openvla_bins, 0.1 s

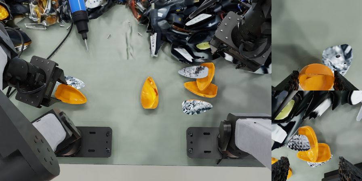R 194 -72 625, -9 28 96, 83 55 -8, 57. L -181 1 702, 34 25 91, 34 -93 13, 41. Camera 704, -4 -22 -97

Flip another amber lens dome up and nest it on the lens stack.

121 125 125 133 102 102 157 136 120 119 149 140 151 104
